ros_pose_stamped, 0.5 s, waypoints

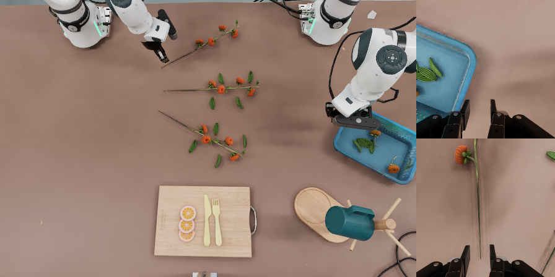R 154 -165 73, -10 19 -98, 89 46 0, 31. L 460 469 133, 0 4 -100, -18 -98 -4, 31. Camera 862 41 1059, -34 -2 -94, 0 100 -2
right_pose: {position: {x: 0.1537, y: -0.1645, z: 0.0730}, orientation: {x: -0.517, y: -0.850, z: -0.055, w: 0.090}}
right_gripper: {position: 0.0307}
left_pose: {position: {x: 0.4602, y: 0.4688, z: 0.1330}, orientation: {x: -0.996, y: 0.089, z: 0.002, w: 0.022}}
left_gripper: {position: 0.0315}

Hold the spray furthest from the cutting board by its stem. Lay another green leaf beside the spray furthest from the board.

right_pose: {position: {x: 0.1514, y: -0.1705, z: 0.0769}, orientation: {x: -0.512, y: -0.853, z: -0.050, w: 0.085}}
right_gripper: {position: 0.0302}
left_pose: {position: {x: 0.4780, y: 0.5872, z: 0.1381}, orientation: {x: -0.994, y: 0.111, z: -0.002, w: 0.002}}
left_gripper: {position: 0.0322}
